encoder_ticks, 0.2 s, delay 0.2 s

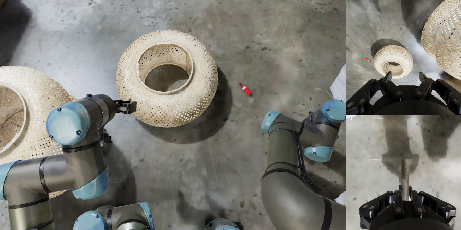R joints -109 -108 -118 -45 90 -71, 433 -516 41, -1 0 -100, -80 61 1, 23. L joints -74 -54 -113 -75 83 13, 376 155 432, 48 1 -88, -2 100 0, 88. Camera 108 -81 1194, 30 8 -95, 10 -99 -5
808,822,708,1539,3070,1241,23,1201,1432,766,1190,2989,2200,88

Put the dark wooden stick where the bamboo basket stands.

808,837,714,1522,3070,1240,0,1201,1432,766,1190,2989,2200,88
